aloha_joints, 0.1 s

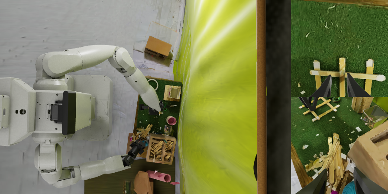R joints 14 -30 11 89 -2 -10 39, 448 -220 84, 48 61 -63, 79 -62 -1, 37. L joints 46 19 -88 -59 -47 -40 53, 507 6 24, -17 -9 -98, -1 100 -9, 22. Torso joints -584. Base. Camera 444 46 1999, 1 2 -100, 100 2 1
[0.798, 0.326, -1.528, -1.035, -0.823, -0.697, 0.919, 0.25, 0.250, -0.525, 0.200, 1.562, -0.035, -0.175, 0.684, 0.42, -0.584, 0.000, 0.000, 0.000]

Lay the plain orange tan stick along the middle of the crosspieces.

[0.808, 0.351, -1.515, -1.094, -0.790, -0.688, 0.966, 0.25, 0.250, -0.525, 0.200, 1.562, -0.035, -0.175, 0.684, 0.43, -0.584, 0.000, 0.000, 0.000]
